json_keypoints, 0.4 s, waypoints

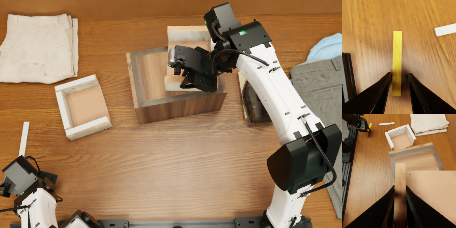R 369 -14 225, 1 58 -81, 100 -6 -3, 18. L 123 426 14, 11 44 -89, 97 -23 1, 37. Camera 27 23 907, 35 0 -94, -2 -100 -1
{"right": {"points": [367.8, -84.0, 322.6, 350.0, -12.8, 225.8, 387.8, -15.1, 224.6]}, "left": {"points": [109.4, 373.4, 121.2, 150.6, 419.8, 14.6, 95.1, 433.0, 14.2]}}

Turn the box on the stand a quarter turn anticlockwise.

{"right": {"points": [372.2, -82.2, 276.2, 355.4, -8.8, 182.2, 375.3, -7.2, 182.0]}, "left": {"points": [106.9, 371.7, 117.1, 145.3, 416.3, 8.8, 90.7, 428.9, 9.1]}}
